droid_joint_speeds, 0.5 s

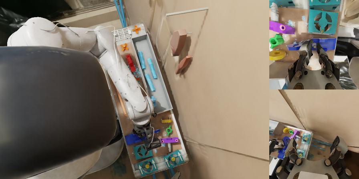R joints -108 -77 123 -134 -51 -28 61, 364 -337 212, 81 23 -55, 28 -96 1, 121. L joints 46 -75 -12 -95 50 -13 -59, 247 -111 39, -2 -49 -87, -100 -7 6, 11. Camera 216 -62 1056, 5 18 -98, 97 -25 0

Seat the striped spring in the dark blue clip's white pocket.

[0.00, 0.00, 0.00, 0.00, 0.00, 0.00, 0.00, 0.00, 0.00, -0.01, -0.01, 0.02, -0.01, -0.01, 0.02, 0.78]
